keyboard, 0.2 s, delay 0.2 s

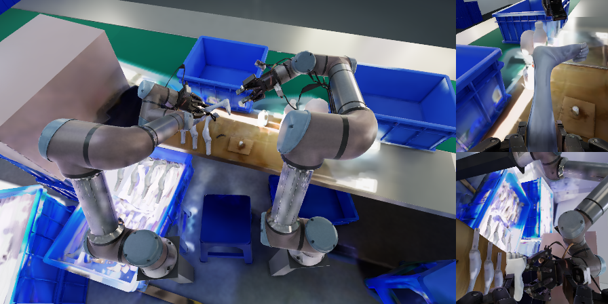R 48 753 762, -88 43 -23, -41 -90 -11, 60. L -110 867 788, 77 61 18, 14 12 -98, 37. Camera 1066, -1 85 53, 100 1 0

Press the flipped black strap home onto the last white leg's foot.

R> d2 f10 s5 k4 e3 l2 x36 L> a8 r3 s1 k6 q5 x17
